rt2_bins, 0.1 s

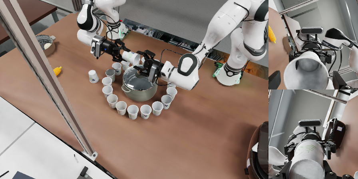R 493 -37 373, 0 100 0, 34 0 -94, 56. L 494 17 372, 1 -100 0, -35 0 94, 89. Camera 1142 422 1090, -51 -33 -80, -53 85 -1

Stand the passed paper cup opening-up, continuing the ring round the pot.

0 128 128 128 128 128 128 209 128 128 128 128 128 128 0
